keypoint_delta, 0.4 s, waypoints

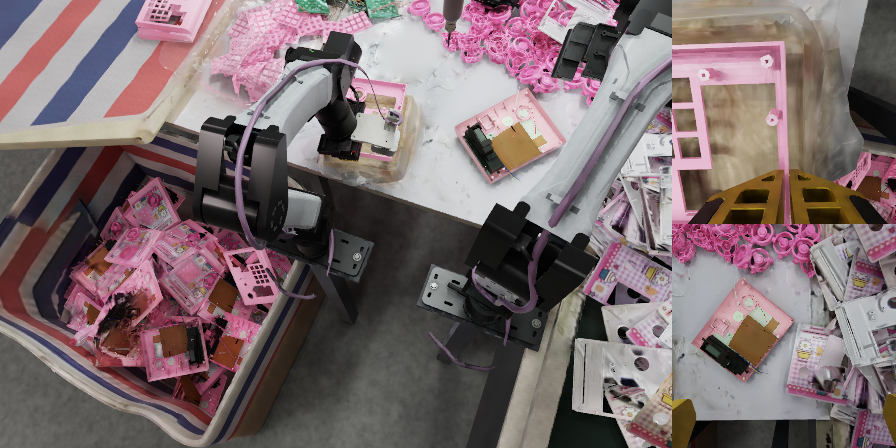R 295 563 414, 16 89 43, 92 2 -39, 94. L -59 801 464, 19 98 0, -24 4 -97, 2. Camera 863, -11 92 37, 99 12 0

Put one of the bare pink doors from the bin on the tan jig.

R500500500 L501504500500498493497500484
